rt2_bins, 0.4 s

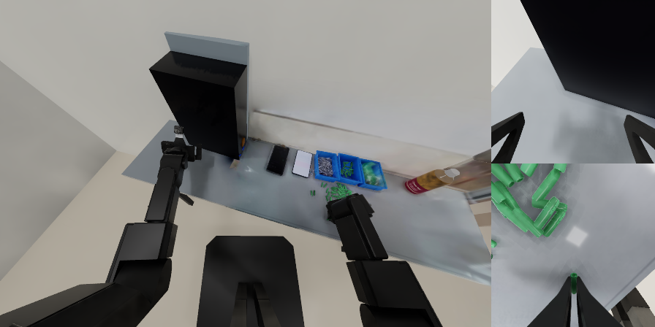R 331 -324 16, -4 2 -100, -97 -23 3, 5. L 608 288 146, 84 13 -53, 4 -98 -18, 99. Base. Camera 219 27 655, 51 0 -86, 0 -100 0

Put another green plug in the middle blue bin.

0 163 106 173 123 117 163 255 128 128 128 128 128 128 3 128 128 128
